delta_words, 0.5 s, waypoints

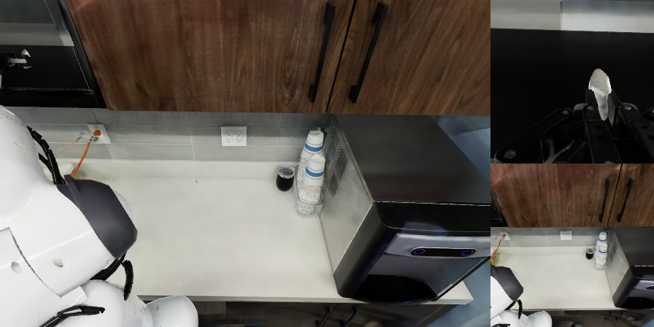R -583 291 702, -3 38 93, 100 0 3, 16. Camera 1004, 1 68 73, 100 -2 0

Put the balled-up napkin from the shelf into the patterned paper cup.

R right 3 down 15 near 104 tipnear 11 cw 11 tipleft 2 close 16
